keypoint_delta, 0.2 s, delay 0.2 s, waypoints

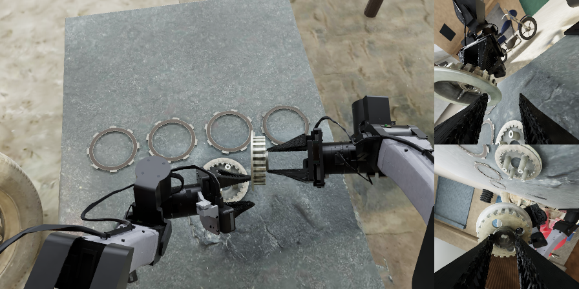R 103 650 296, -96 25 7, 1 30 -95, 37. L 56 689 251, 97 12 20, 7 66 -75, 50. Camera 808, 0 89 45, 100 0 0

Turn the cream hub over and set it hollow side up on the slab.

R500499501500506484500498512 L506495508500502495500494500
